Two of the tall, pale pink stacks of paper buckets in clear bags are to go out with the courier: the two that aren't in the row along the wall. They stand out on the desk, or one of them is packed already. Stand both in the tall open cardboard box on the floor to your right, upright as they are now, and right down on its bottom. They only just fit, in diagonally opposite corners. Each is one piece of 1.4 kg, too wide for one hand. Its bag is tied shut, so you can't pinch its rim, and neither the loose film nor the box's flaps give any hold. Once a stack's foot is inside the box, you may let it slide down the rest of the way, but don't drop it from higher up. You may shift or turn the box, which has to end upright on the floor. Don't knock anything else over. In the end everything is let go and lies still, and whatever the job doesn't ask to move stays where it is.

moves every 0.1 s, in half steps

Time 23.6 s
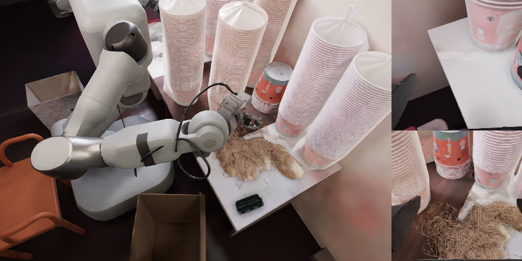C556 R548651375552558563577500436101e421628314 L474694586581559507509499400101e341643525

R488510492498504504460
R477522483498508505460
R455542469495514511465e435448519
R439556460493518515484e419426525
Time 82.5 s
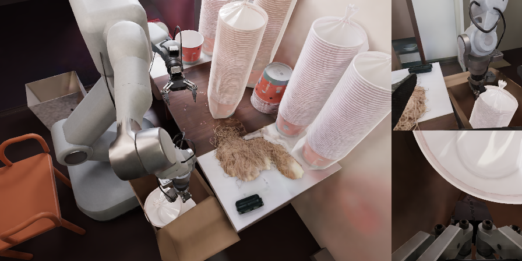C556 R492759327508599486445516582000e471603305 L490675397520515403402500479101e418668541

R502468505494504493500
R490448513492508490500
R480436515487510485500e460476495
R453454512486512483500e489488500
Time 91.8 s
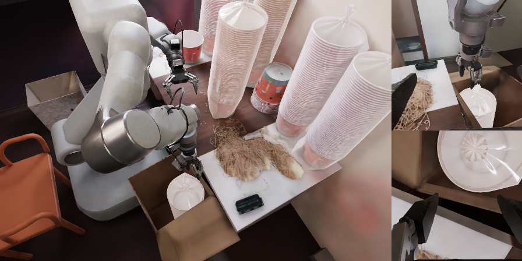C556 R503724348515597481434525571073e465591305 L492674407523515404403499477101e413663547

R540448548506486501533 L511492558
R536452551507482503520e560440523 L510492555501494498500
R540448553507478503509 L512492560501492498500e459478519
R544446559507474503500 L511492564500490500500e454476519
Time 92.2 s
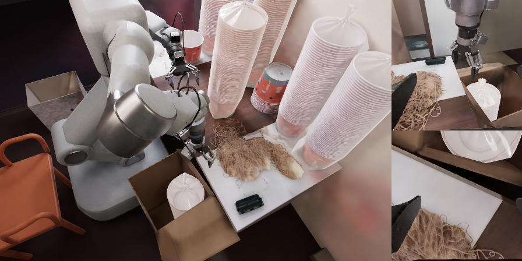C556 R511714358515598488425519564100e474579309 L494672419527515405404499473101e406658552

R555434573511466505500 L515490575500488500500
R564424588515458507500 L516490586500486500500
R575420593519452506500 L523492591500484500500
R579424592520450505500 L524492588500484500500
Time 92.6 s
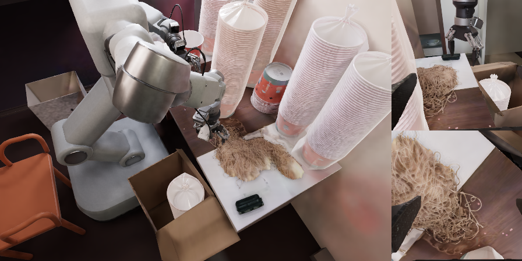C556 R521700377509599505408506539100e481566317 L498670436536515408407499463101e396650557

R582424591523450504500e525450537 L531492582500486500500
R581424598526448505500e538444548 L537492583500486500500e468478508
R584424592528444506500 L549492581500484500500e479488504
R585424595532444506500 L557490578500484500500
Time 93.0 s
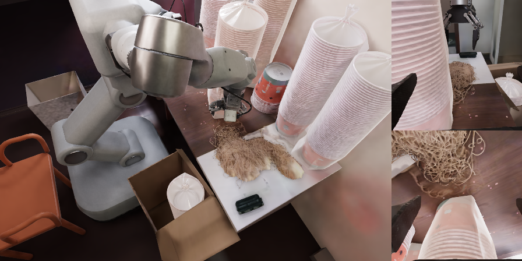C556 R535685397496596527400496501100e488560323 L506668451545514412411498454101e392646559

R587422594540446505500e554522516 L571488571500488500500
R587420594543446506500e570534520 L585486569501488498500
R576434569540456505500 L588486553501490498500
R565448555536466503500 L582488537501494498500e548532486
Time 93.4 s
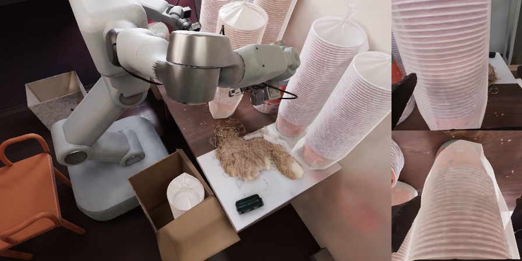C556 R548670414478584549407496464100e499567326 L521665462551514415414499449101e397647559

R542468534524478504500 L563490522e541530486
R530478520516486503500 L547492517
R515492507508494501500 L522498510
R508498501 L509498504
